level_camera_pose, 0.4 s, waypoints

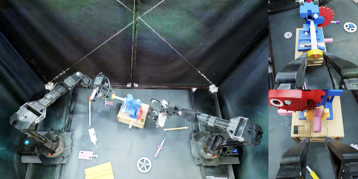R 130 1093 392, -70 69 21, 26 -3 97, 27. L -92 981 455, 82 51 -27, -31 -1 -95, 27. Camera 1231, 3 89 45, 100 -3 0
R532773348430569521526497597027 L477745364582551473469499405027

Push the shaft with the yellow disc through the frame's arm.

R532773348430569521526497597028 L477745365583550474470499405016
